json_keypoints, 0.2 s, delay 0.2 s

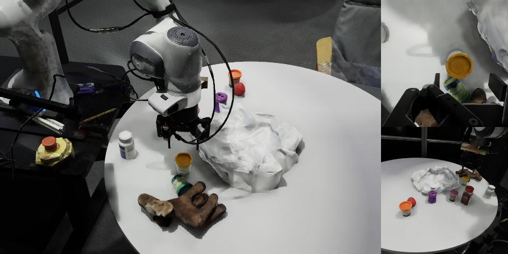R 489 -148 108, 0 0 -100, 99 17 0, 74. Camera 701 -905 906, -18 71 -68, 97 25 0
{"arm": {"points": [489.4, -147.6, 228.2, 442.8, -156.0, 108.3, 535.2, -140.3, 108.0]}}

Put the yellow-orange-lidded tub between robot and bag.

{"arm": {"points": [486.8, -147.9, 196.1, 440.3, -156.4, 76.2, 532.7, -140.5, 76.0]}}
